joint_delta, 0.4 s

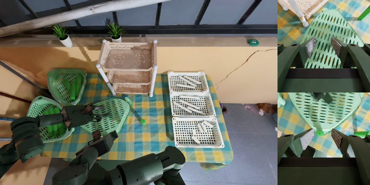R joints 143 -101 26 103 37 -120 -112, 411 -100 126, 27 9 -96, 29 -96 0, 52. L joints -119 -112 142 -75 -13 74 4, 564 -72 68, 27 -51 -82, -88 -47 0, 45. Torso joints 74. Base. Camera 352 -272 700, 42 -3 -91, -16 -99 -4

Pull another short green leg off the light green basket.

R460501473459466549485502 L500500500500500500500501
